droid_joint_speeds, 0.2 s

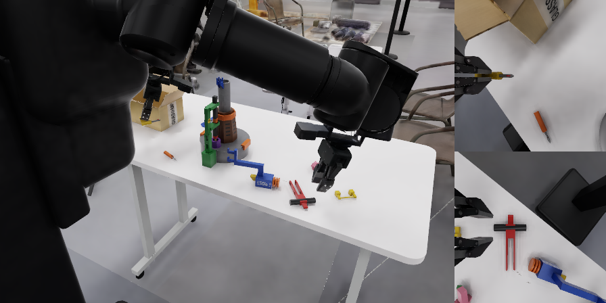R joints -55 -50 76 -56 12 -38 67, 417 -339 67, -17 19 -97, 75 66 0, 33. L joints 88 149 58 -76 96 79 1, 389 299 115, -24 27 -93, -70 -71 -2, 6. Camera -345 -555 631, 70 48 -52, 56 -83 -1

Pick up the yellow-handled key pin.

[0.00, 0.00, 0.00, 0.00, 0.00, 0.00, 0.00, 0.69, 0.08, 0.70, -0.61, 0.61, 0.01, -0.21, -0.57, 1.00]
